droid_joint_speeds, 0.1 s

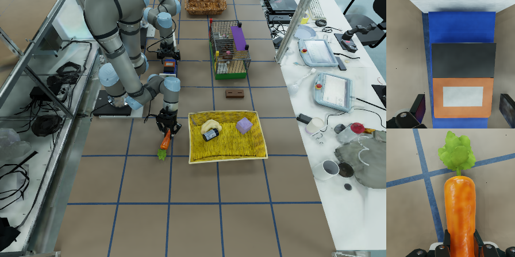R joints 47 -74 148 -180 -116 58, 291 -619 19, -12 -48 -87, -97 25 0, 28. L joints -136 -110 -115 -45 90 47, 270 -93 55, -1 -1 -100, -100 5 1, 88. Camera 428 -1120 979, 0 50 -87, 100 0 0

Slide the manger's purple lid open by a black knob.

[0.04, -0.60, -0.06, 0.63, 0.02, -0.08, 1.00, 0.13, 0.23, 0.08, -0.20, 0.01, -0.14, 0.00]
